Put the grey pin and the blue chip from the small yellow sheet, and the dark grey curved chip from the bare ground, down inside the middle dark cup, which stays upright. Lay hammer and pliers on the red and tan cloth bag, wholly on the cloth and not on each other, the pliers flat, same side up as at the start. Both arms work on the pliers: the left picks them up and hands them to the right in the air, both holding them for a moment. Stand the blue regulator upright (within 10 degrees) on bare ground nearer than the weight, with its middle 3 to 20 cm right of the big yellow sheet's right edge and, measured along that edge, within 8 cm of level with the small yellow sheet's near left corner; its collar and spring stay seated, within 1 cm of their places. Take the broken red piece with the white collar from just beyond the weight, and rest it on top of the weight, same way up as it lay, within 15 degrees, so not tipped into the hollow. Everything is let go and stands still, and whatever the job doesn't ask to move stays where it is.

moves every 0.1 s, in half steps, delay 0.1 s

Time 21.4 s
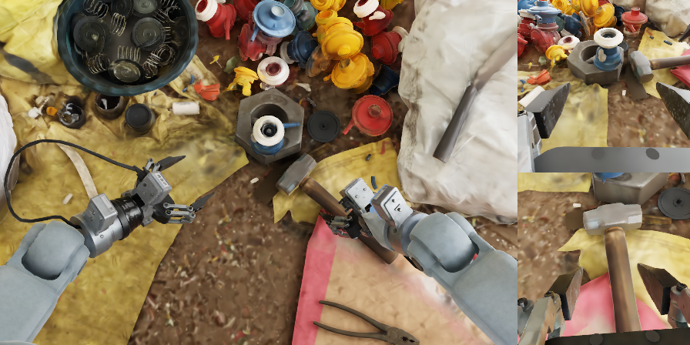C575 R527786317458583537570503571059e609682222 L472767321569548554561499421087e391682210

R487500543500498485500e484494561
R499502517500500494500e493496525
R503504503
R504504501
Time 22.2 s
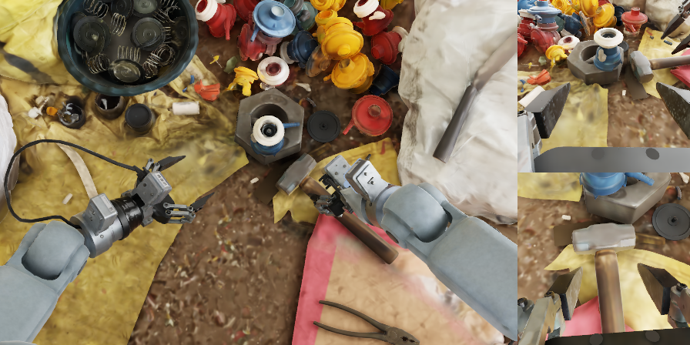C575 R526786321462585537570500571059e607682231 L472767321569548554561499421087e391682210

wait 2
R496510501500498500500
R493520504
R488538508500494500500
R488544508499494498500
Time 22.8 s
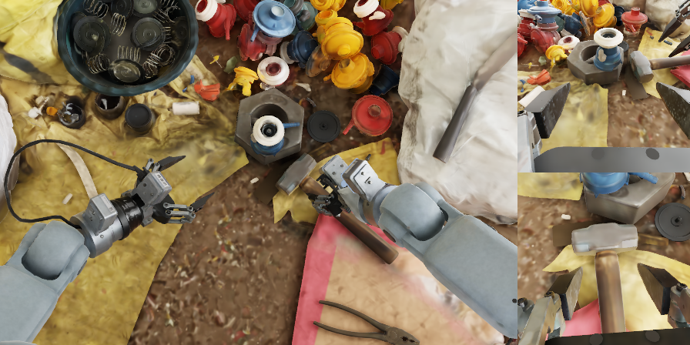C575 R524791322461585536569500573059e604683233 L472767321569548554561499421087e391682210

R495536505
R495528505e486500523
R494526508e486500525
R494524508
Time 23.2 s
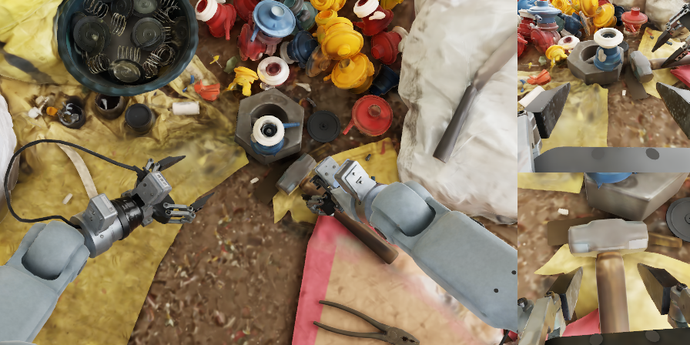C575 R522796323461585536568500573059e601685237 L472767321569548554561499421087e391682210

R495520505
R497518503
R498512501
R498512499
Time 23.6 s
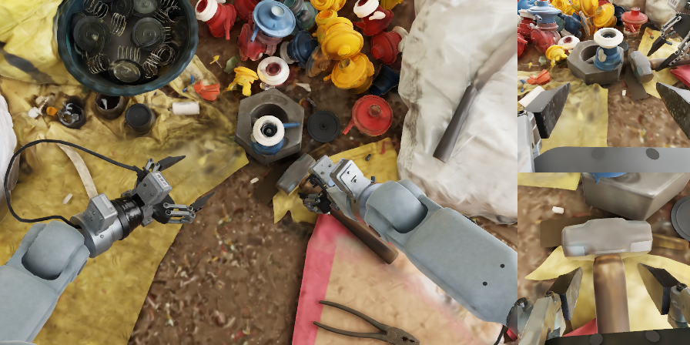C575 R522800324462585536568500573059e598686239 L472767321569548554561499421087e391682210

R496514499
R494516500
R496514499
R498508499498498501460
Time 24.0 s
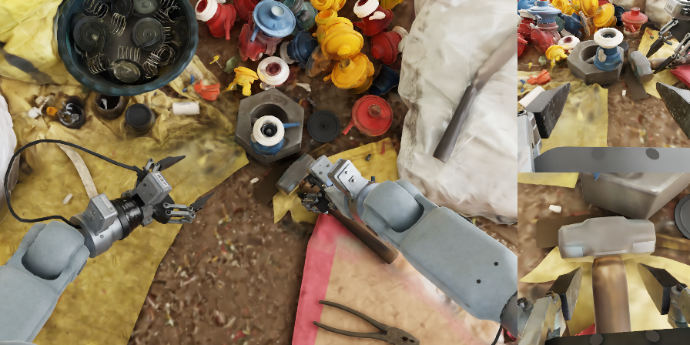C575 R521802325462585536568500573059e596686240 L472767321569548554561499421087e391682210

R499504496499498502460
R500500500500498500460
R500500500502500499467
R500500500502500499467
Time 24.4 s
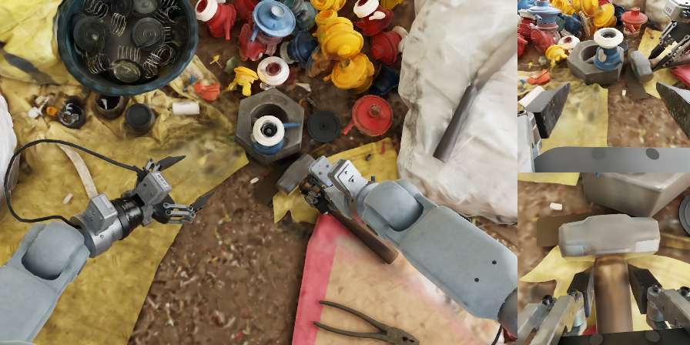C575 R520802324461585535568501574034e596686240 L472767321569548554561499421087e391682210

R500500500500500500466
hold
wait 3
R503488497
R506478492
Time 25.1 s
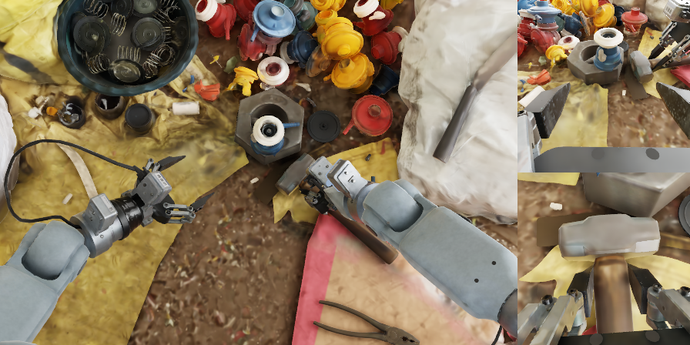C575 R522802323462586534568501574034e598685239 L472767321569548554561499421087e391682210

R509456487
R503434489
R500430479504496505490
R508438471505494505490
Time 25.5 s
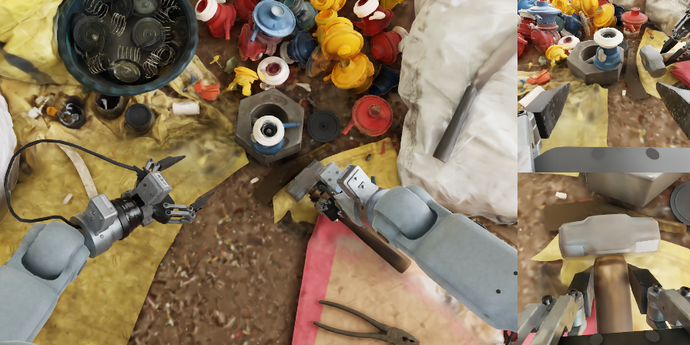C575 R526794317462586534567501574034e606681234 L472767321569548554561499421087e391682210

R520462461503492503490
R524480452503490503490e544466479
R522488446501490504490e540466478
R523488450503490503490
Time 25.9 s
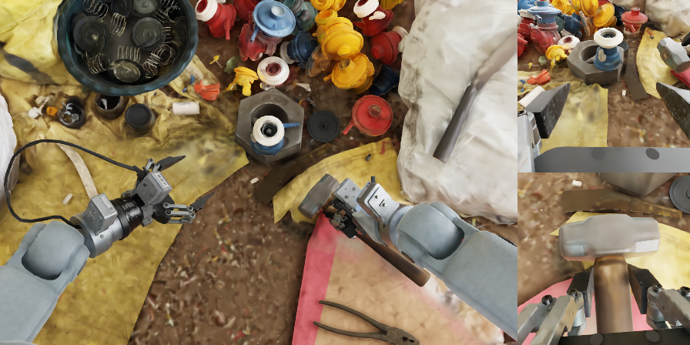C575 R533792307460586531563501578034e613676229 L472767321569548554561499421087e391682210

R523486456503490503490
R523488450503490503490
R524492445501490504490
R524492445501490504490
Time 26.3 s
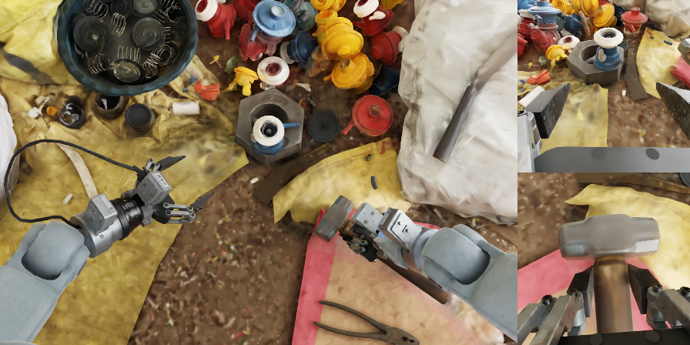C575 R540792296458586529558500582034e620671223 L472767321569548554561499421087e391682210

R523494450503490503490
R518494455503490503490
R510494468501494502490
R499504484
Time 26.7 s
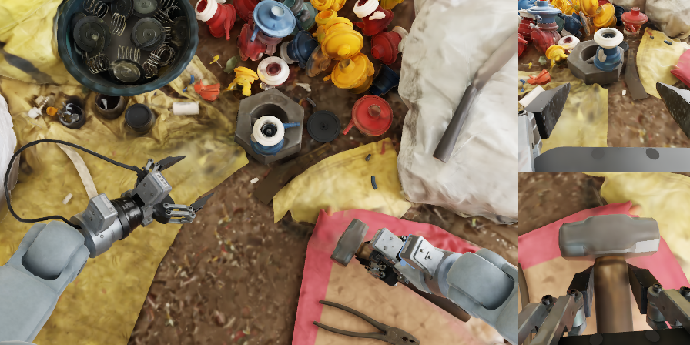C575 R547793286457586527553500585034e623667218 L472767321569548554561499421087e391682210

R494512493501498504490
R496516495
R499514498
R496508501
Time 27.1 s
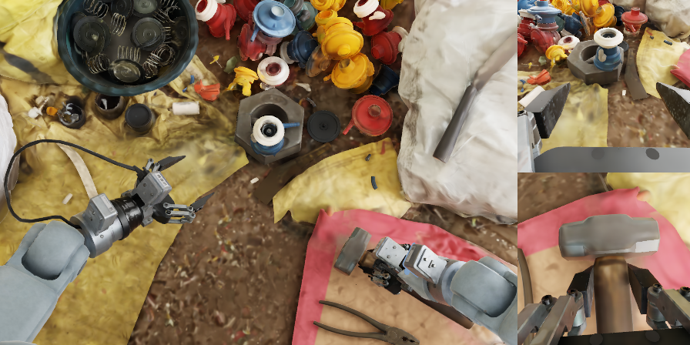C575 R548797284456586526552501585034e623668218 L472767321569548554561499421087e391682210

R490506503
R489506505
R490508507
R490508509
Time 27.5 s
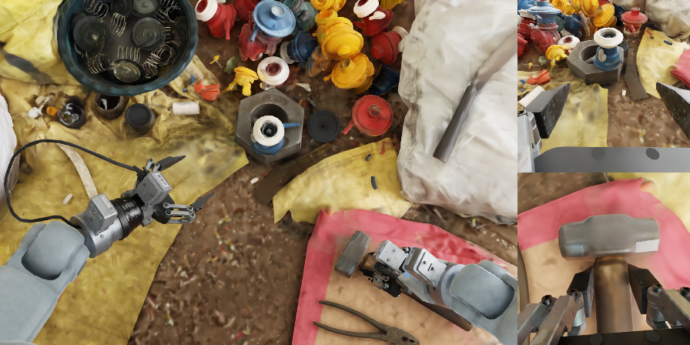C575 R548800283456586526552501585034e622669218 L472767321569548554561499421087e391682210

R492502509
R491496507
R491496507
R491496507
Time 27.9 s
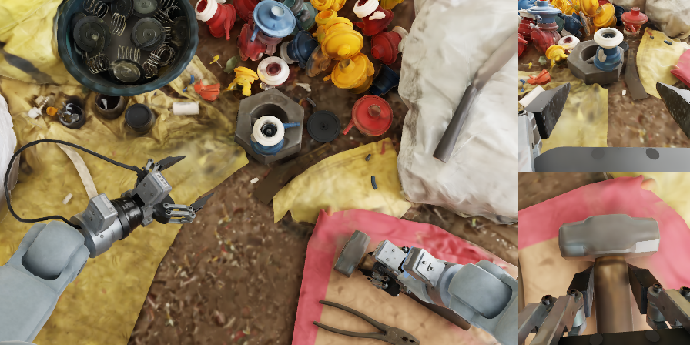C575 R548801284456586526552501585034e622670218 L472767321569548554561499421087e391682210

R493496504
R495496504
R497496503
R497496503
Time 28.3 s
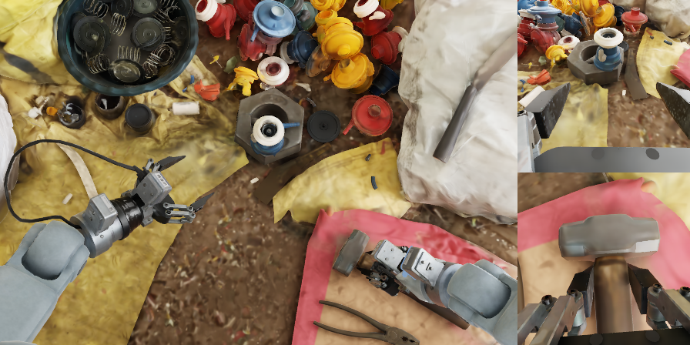C575 R547800284455585527552501585034e622670218 L472767321569548554561499421087e391682210

R497496503
R499496502502498501527
R499498502502498501527
R504502499499500498523
R510508491497500497508
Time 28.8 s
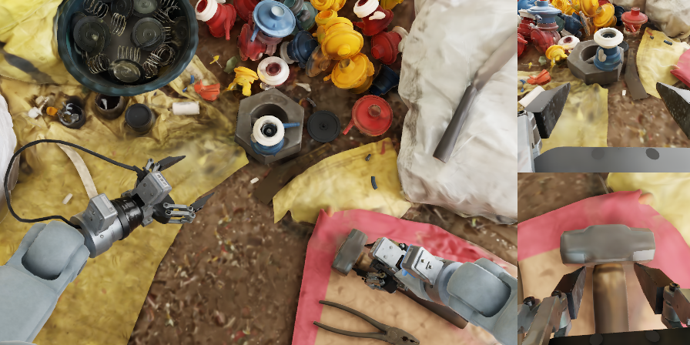C575 R546799285454584528552500586058e622670218 L472767321569548554561499421087e391682210

R504506493
R503504495
R505504495
R505492496
R505480496
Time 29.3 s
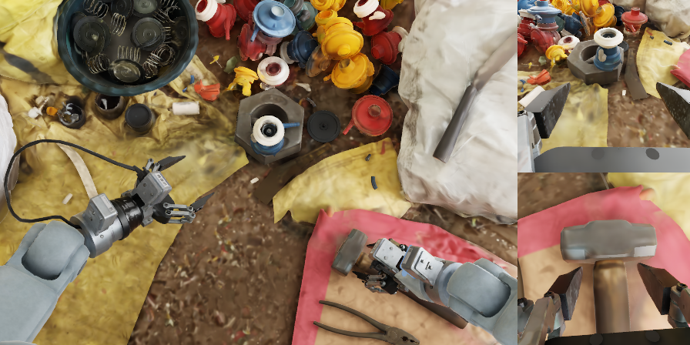C575 R547799284455585527552500586059e622669218 L472767321569548554561499421087e391682210

R503460497
R503444497
R511436495 L506504507
R516436491 L514510513
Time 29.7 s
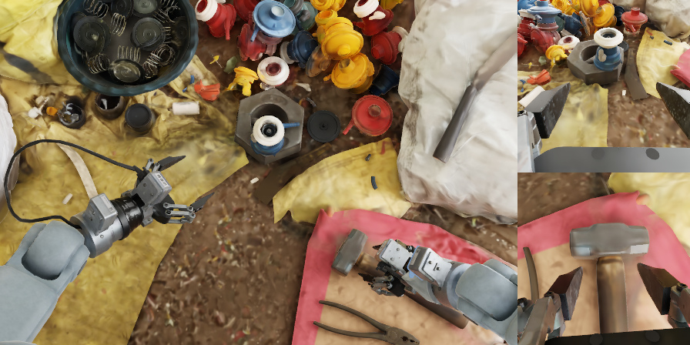C575 R550789282455585527552500586059e627662214 L473767322569548554562499421087e392684211

R524442483 L527518521
R529448477 L535524528
R534452474 L542526532
R533450476 L543528536
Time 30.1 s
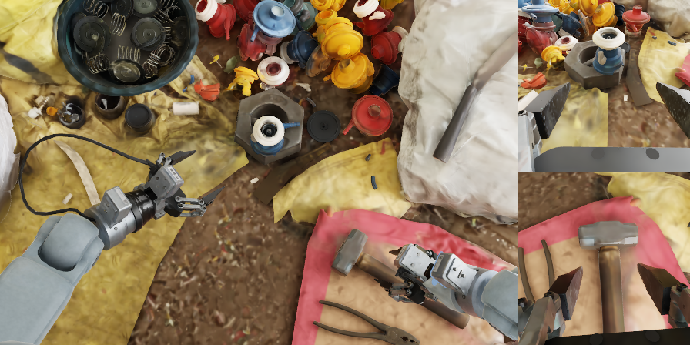C575 R556780278455585527552501586059e631654208 L479771327569548554562499421087e397688215

R533450476 L545528535
R533450478 L543530536
R535454476 L540528532
R532458481 L533524530
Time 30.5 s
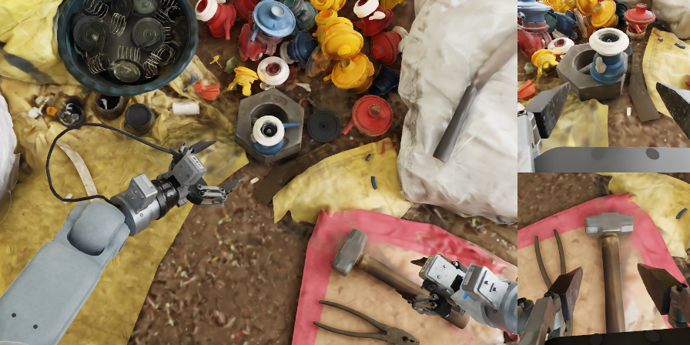C575 R564771272455585527552501586059e635644201 L489777334570548554562499421087e404694221

R521470486 L522518521
R514474492 L514512513
R512476490 L509508508
R514478492 L509504508
